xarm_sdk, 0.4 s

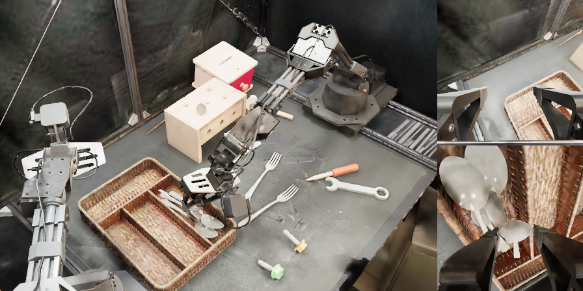R 42 156 69, 29 35 -89, 16 90 41, 34. L 229 330 220, 66 -38 -65, -50 -87 0, 60. Camera -464 611 917, 49 -53 -69, -74 -67 0
right.set_servo_cartesian([41.8, 155.8, 69.1, 155.2, 11.9, 164.6])
right.set_gripper_position(479)
left.set_servo_cartesian([229.3, 329.9, 220.0, 179.7, -49.2, -29.6])
left.set_gripper_position(850)

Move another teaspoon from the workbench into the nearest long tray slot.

right.set_servo_cartesian([36.3, 153.5, 58.1, 155.9, 13.1, 165.7])
right.set_gripper_position(0)
left.set_servo_cartesian([229.3, 330.0, 220.0, 179.6, -49.2, -29.5])
